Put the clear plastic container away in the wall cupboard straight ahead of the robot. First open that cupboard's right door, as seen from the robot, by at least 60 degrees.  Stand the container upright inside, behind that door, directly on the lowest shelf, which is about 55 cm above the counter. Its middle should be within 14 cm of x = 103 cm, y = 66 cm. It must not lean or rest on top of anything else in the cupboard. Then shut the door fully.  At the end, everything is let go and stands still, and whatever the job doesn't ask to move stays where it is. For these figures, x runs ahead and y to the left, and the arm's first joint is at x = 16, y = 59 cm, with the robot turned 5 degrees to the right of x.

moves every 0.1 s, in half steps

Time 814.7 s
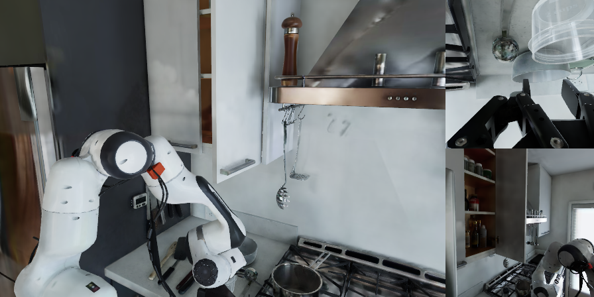C513 R505675493524555580406494532042e432541416

R511516493488498486500
R509506489490498489500
R505502491492498490500
R503504490492496490500
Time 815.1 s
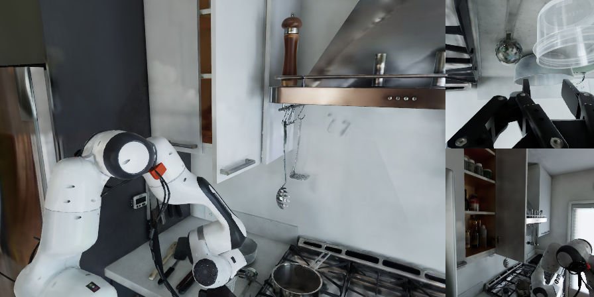C513 R506676493525556579405497532042e433542418

R501502491492498493500
R499502495496498495500
hold
hold
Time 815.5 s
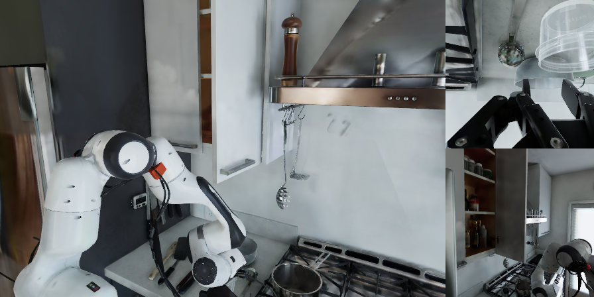C513 R507676492526557578405501531042e433542418

hold
hold
hold
hold
hold
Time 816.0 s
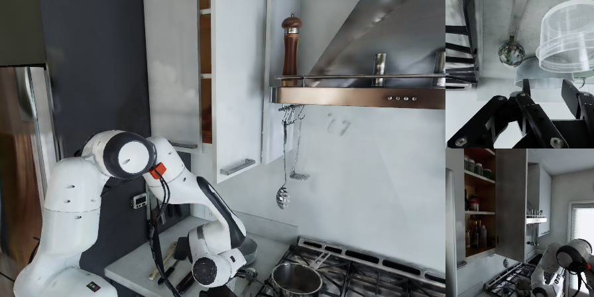C513 R507676492526557578405501531042e433542418

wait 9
R499496502
hold
hold
hold
hold
hold
R505520519
